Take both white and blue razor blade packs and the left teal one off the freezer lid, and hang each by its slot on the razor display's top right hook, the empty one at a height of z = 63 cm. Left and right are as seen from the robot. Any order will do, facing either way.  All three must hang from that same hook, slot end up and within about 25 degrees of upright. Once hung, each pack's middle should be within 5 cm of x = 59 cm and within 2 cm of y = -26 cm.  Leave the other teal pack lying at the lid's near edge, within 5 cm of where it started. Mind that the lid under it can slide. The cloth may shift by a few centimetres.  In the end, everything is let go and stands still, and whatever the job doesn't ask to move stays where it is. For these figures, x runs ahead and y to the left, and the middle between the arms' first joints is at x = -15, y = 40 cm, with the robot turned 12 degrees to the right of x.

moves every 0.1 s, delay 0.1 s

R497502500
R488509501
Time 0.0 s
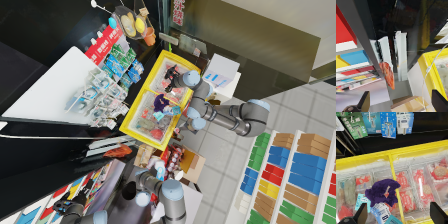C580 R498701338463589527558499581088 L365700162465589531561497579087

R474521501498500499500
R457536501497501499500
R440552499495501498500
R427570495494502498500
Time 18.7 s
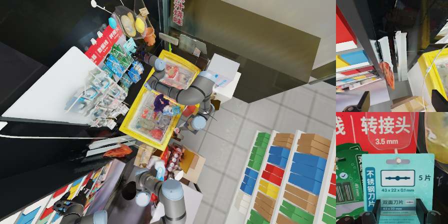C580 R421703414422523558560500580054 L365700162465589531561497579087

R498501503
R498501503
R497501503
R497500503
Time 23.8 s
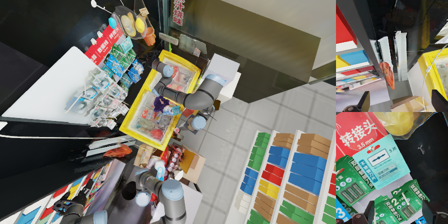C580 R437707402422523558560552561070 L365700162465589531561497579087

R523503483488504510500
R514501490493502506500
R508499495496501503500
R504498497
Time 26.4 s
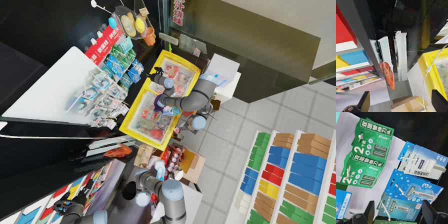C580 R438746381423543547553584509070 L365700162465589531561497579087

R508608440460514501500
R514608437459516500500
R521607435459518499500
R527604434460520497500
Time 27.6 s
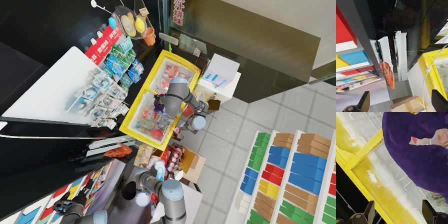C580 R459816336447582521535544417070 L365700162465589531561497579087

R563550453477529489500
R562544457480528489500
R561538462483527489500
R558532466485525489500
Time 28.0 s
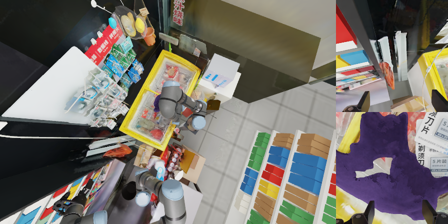C580 R474828325459590515516523404070 L365700162465589531561497579087

R554526471487524490500
R550521475489522490500
R545517479491520491500
R540513482493518492500
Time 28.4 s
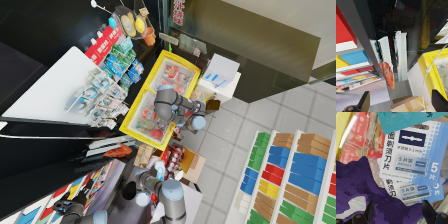C580 R487835318470595512498511401070 L365700162465589531561497579087

R533510486495515493500
R527507489496512495500
R519505493498508496500
R512503496499505498500
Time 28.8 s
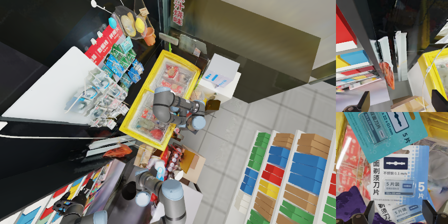C580 R496838314477597510485507401070 L365700162465589531561497579087

R507502498499503499500
R504501499
R502501499
hold
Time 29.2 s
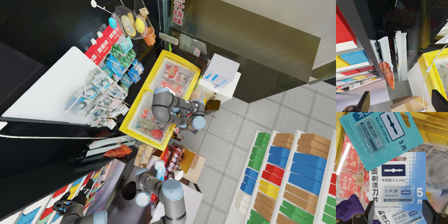C580 R498838313479597510482506402070 L365700162465589531561497579087

hold
hold
hold
hold
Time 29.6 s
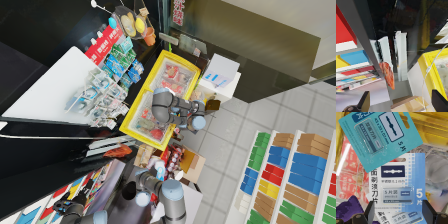C580 R498838313479597510481506402070 L365700162465589531561497579087

hold
R501505501500499501500
R503511501500499503500
R502515501500498503500
R500518501500498504500
R498517501
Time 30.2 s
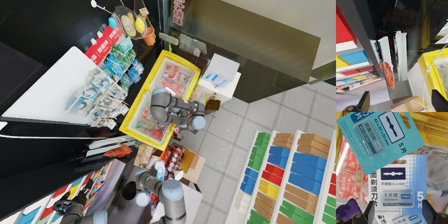C580 R499840313478597510482506402070 L365700162465589531561497579087

R497515502
R497513502
R497510502
R498507501
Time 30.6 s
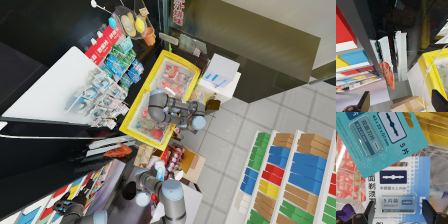C580 R498844314476597509483505402070 L365700162465589531561497579087

R498505501
R499503500500500500495
R499502500500500500495
R499501500500500500491
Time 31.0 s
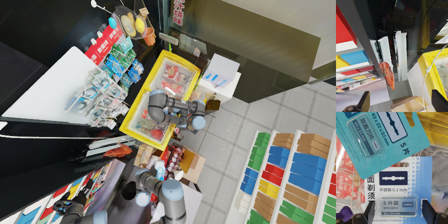C580 R498846314475596509483505402070 L365700162465589531561497579087

R499500500500500500491
R499500500500500500490
R500500500500500500491
R500500500500500500460
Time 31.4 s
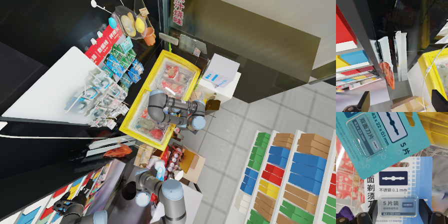C580 R498846314475597509483505402061 L365700162465589531561497579087

R500500500500500500460
R500500500500500500460
R500500500500500500460
R499495499500500500460
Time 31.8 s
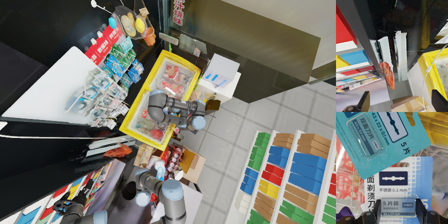C580 R498846314476597509483505402052 L365700162465589531561497579087

R498490498500500500460
R492488497500500500460
R488487496
R488490497
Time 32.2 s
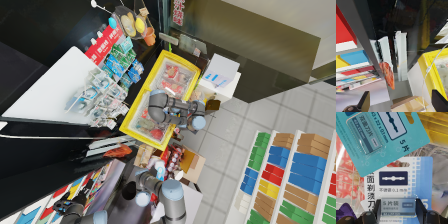C580 R497844313475596509483505402052 L365700162465589531561497579087

R485491497
R483492496
R481492496
R481482496
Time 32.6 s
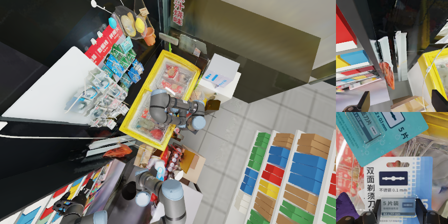C580 R494842312476597509483505402052 L365700162465589531561497579087

R481472496
R485462497
R490457498
R495465499
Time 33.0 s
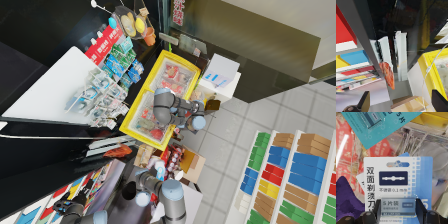C580 R489836311475596509483505402052 L365700162465589531561497579087

R498476500
R500486500
R500493500
R501497500
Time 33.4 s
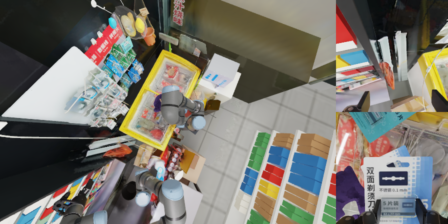C580 R488829311475596509483505402052 L365700162465589531561497579087

hold
hold
hold
hold
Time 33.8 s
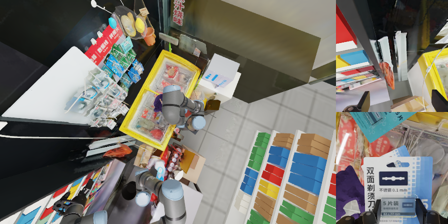C580 R488829311475597509483505402052 L365700162465589531561497579087

hold
R497492504502496501490
R494484508505492502490
R490471516508486503490
R486460522512480504490
R484453528514476505490
R482448532516474505490
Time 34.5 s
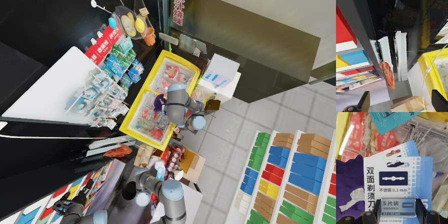C580 R486823314472595512493511401052 L365700162465589531561497579087

R480446535518473505490
R479445537519472504490
R479445538520472504490
R479445539520472503490
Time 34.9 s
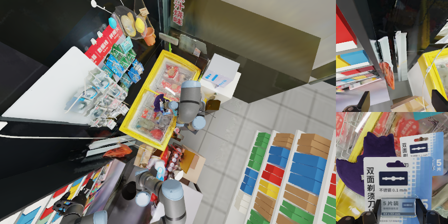C580 R481810322465592518515525404052 L365700162465589531561497579087

R478446540521473503490
R478446541521473502490
R478447542522474502490
R478447543523474501490
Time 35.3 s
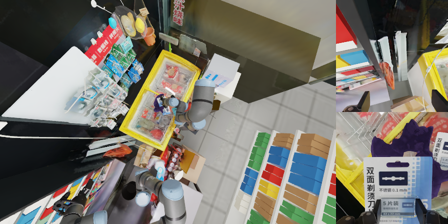C580 R476798331457587524535541415052 L365700162465589531561497579087

R478448543523475501490
R477448543524475501490
R477449544524476500490
R477449544525476500490
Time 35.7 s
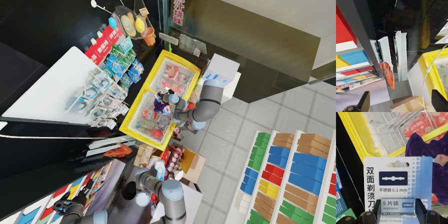C580 R470785341450581530550556434052 L365700162465589531561497579087

R477449544525476499490
R477450544526477499490
R476449545526477498490
R476449545527478498490
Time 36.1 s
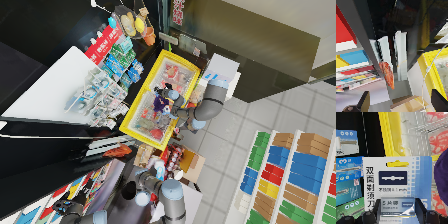C580 R465774351444574536561567458052 L365700162465589531561497579087

R476449545527479497490
R476450545528480497490
R476451545528480497490
R476451545528481496490
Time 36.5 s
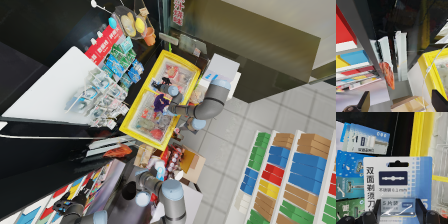C580 R459762362438567541568572485052 L365700162465589531561497579087

R476451545529481496490
R476451545529482496490
R475451545530483495490
R475451545530484495490
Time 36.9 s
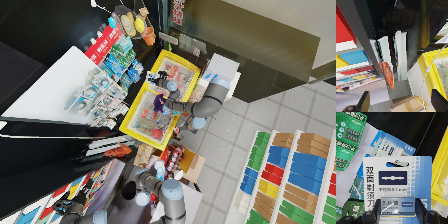C580 R453750373433558546570570514052 L365700162465589531561497579087

R475451544531484494490
R475451544531485494490
R475450543531486494490
R475450543531487494490
